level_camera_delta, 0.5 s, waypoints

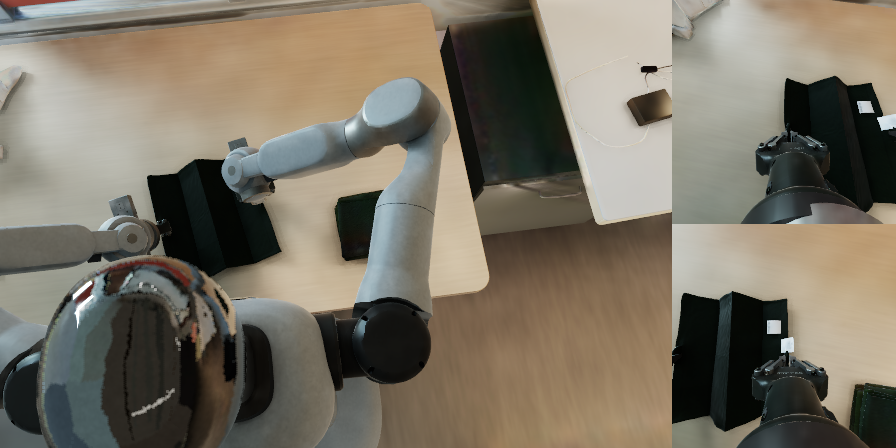R -200 1156 428, -7 98 18, 94 1 33, 9. L -444 1153 344, -12 92 37, 94 -1 34, 9. Camera 1197, 0 96 29, 100 0 0

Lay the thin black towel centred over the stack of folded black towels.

R528406492501508500491 L532409507500509501491
